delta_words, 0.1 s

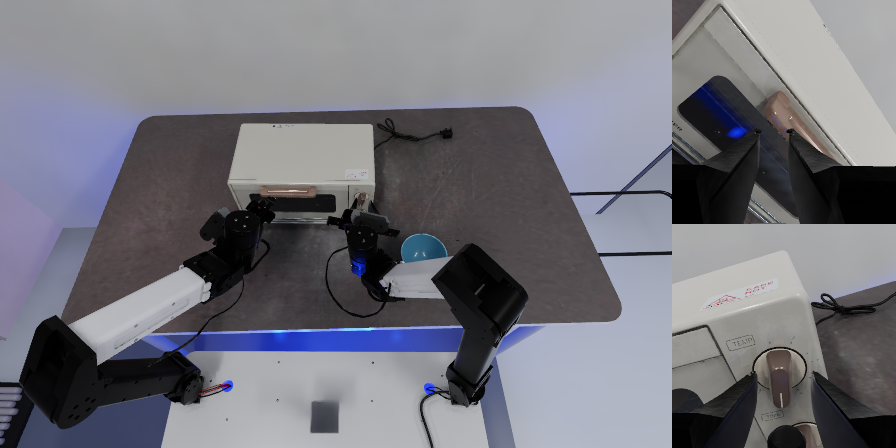R 55 711 510, 3 12 99, 96 29 -6, 35. L -186 666 476, 6 34 94, 64 -74 22, 18. Camera 865, -1 84 54, 100 2 0

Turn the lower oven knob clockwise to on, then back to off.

R left 1 down 13 near 23 tipnear 2 ccw 1 tipright 4 open 2 L right 7 down 1 near 2 tipaway 3 ccw 3 tipright 11 open 10
